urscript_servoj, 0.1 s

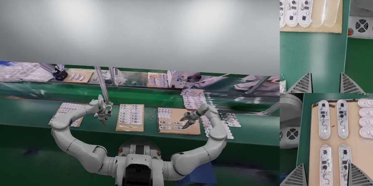R joints 40 -68 -137 -64 36 19 74, 478 -432 122, -3 35 -93, 100 2 -2, 83. L joints -64 67 154 -110 -25 30 -59, 446 378 120, 0 0 -100, -100 -4 0, 53. Camera -99 -4 1255, 65 3 -76, 7 -100 2
servoj([0.6960, -1.1941, -2.3973, -1.1199, 0.6270, 0.3245, 1.2924]) # right
rq_move(79) # right
servoj([-1.1230, 1.1629, 2.6944, -1.9174, -0.4440, 0.5297, -1.0336]) # left
rq_move(143) # left

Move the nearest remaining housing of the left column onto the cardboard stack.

servoj([0.7428, -1.1627, -2.4428, -1.0842, 0.6436, 0.3389, 1.2982]) # right
rq_move(73) # right
rq_move(141) # left
